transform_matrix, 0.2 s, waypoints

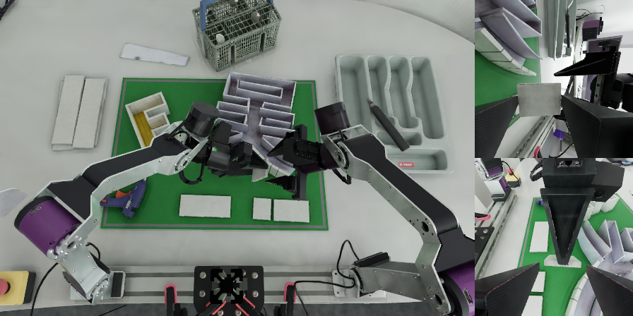R 249 -95 139, 7 69 -72, 100 -10 0, 63. L 252 -63 124, -9 -86 -50, -5 -50 87, 54. Camera 0 -6 861, 35 -2 -94, -1 -100 1
right matrix: 0.069 0.995 0.071 0.249 0.714 -0.099 0.693 -0.095 0.697 0.003 -0.717 0.139; gripper: 0.063
left matrix: 0.994 -0.055 -0.092 0.252 -0.107 -0.498 -0.860 -0.063 0.001 0.865 -0.501 0.124; gripper: 0.054

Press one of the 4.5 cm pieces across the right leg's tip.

right matrix: 0.070 0.995 0.066 0.248 0.718 -0.096 0.690 -0.088 0.693 -0.001 -0.721 0.130; gripper: 0.059
left matrix: 0.994 -0.055 -0.093 0.252 -0.108 -0.498 -0.860 -0.063 0.001 0.865 -0.501 0.125; gripper: 0.013
